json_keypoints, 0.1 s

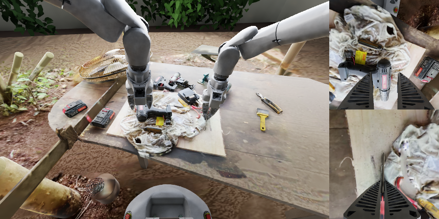R 522 -206 26, 0 0 -100, 30 96 0, 5. L 499 134 123, 22 12 -97, -16 98 8, 67. Base. Head 0 46. Camera 47 24 559, 70 0 -71, 0 -100 0
{"right": {"points": [522.3, -205.9, 145.9, 518.2, -217.9, 25.9, 525.7, -193.7, 25.9]}, "left": {"points": [472.3, 120.2, 238.7, 492.4, 177.1, 126.2, 506.0, 91.1, 119.0]}, "base": [0.0, 0.0, 0.000], "head": [0.000, 0.795]}

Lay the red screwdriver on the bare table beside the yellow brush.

{"right": {"points": [523.8, -206.2, 145.6, 520.6, -215.6, 25.6, 526.5, -196.5, 25.6]}, "left": {"points": [472.3, 120.2, 238.6, 492.4, 177.9, 126.2, 506.2, 90.5, 118.9]}}
